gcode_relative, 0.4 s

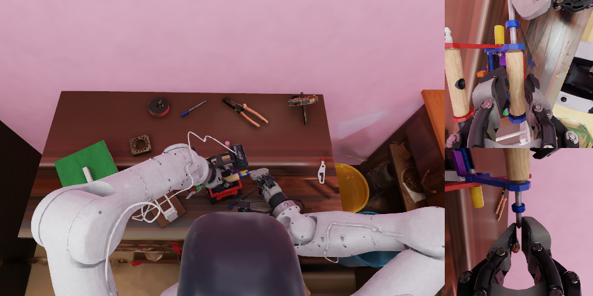R 446 -113 190, 85 45 -27, 26 8 96, 5. L 421 -16 194, 17 -51 -84, -96 -29 -3, 21. Camera 78 14 1111, 45 -2 -90, -1 -100 1

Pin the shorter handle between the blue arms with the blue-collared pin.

T1 G91 G1 X-1.5 Y5.6 Z-0.3 A0.0 B0.0 C0.0 S0.0
T2 G91 G1 X0.0 Y0.0 Z0.0 A0.0 B0.0 C0.0 S0.0
